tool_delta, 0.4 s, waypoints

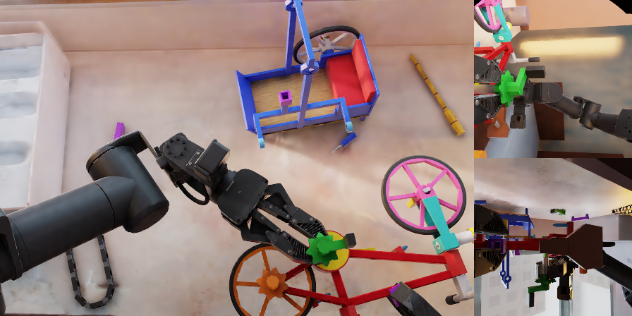R 190 778 55, -69 -1 72, 1 -100 0, 18. L 74 721 110, 82 0 -58, -58 -1 -82, 17. Camera 909, -6 94 33, 100 6 0

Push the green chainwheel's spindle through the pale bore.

R500500500500500500482 L488500500500500500483
